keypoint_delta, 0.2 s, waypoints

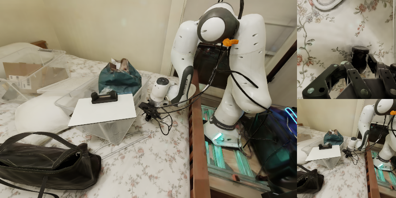R 58 679 589, -14 99 7, -82 -16 54, 38. Camera 698, 5 65 76, 100 -8 0

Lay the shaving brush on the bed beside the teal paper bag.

R496510507471493522532506481
